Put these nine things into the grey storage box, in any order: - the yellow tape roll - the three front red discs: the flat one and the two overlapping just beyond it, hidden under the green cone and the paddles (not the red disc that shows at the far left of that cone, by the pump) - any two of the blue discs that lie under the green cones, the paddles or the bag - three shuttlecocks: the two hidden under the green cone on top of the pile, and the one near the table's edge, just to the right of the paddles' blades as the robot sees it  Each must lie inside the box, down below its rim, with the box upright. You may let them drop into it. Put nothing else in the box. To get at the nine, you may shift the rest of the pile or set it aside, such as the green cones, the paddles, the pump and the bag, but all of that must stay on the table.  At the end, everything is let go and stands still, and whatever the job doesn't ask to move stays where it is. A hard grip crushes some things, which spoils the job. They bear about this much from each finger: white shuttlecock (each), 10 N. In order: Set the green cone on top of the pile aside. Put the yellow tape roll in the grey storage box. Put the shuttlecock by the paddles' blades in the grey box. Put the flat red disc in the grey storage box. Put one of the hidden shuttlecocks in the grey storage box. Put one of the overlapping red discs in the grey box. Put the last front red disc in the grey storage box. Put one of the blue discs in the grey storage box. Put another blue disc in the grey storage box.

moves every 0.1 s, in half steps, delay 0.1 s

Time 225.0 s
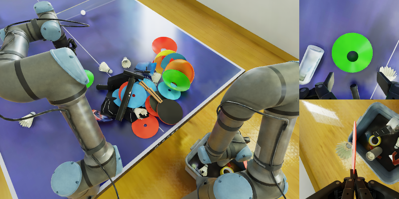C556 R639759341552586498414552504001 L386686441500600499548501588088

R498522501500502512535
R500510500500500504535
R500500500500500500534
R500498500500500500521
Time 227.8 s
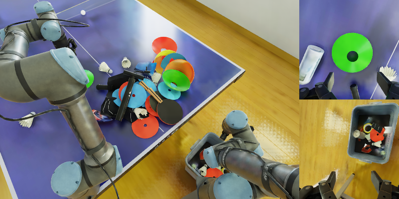C556 R608725355523594526456534417076 L386686441500600499548501588088

R416406536490420506500
R415408534490420506500
R411416532492418505500
R408424530490418504500
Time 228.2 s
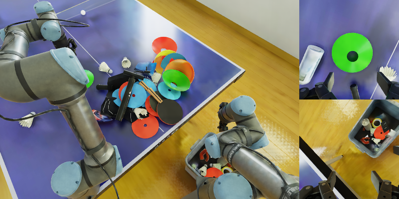C556 R591706362503596527508527404076 L386686441500600499548501588088

R403438526491418501500
R398446526490418499500
R392462520493418497500
R389470518492418495500
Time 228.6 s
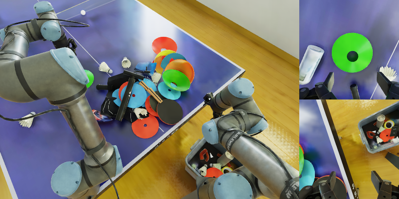C556 R575698366492597521550522417076 L386686441500600499548501588088

R385484513494418494500
R383490512495418492500
R378504508496418490500
R374510506498418489500
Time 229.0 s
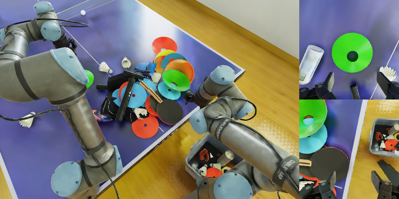C556 R554696368488598513587517453076 L386686441500600499548501588088

R371516505497418488500
R370516504497420488500
R371518505497420488500
R372520503498418489500
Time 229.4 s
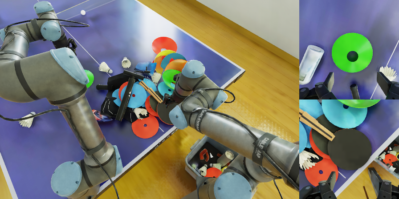C556 R530699369491599506600509502076 L386686441500600499548501588088

R373520504498418489500
R373518504498418489500
R383516505498426489500
R392516504498432489500
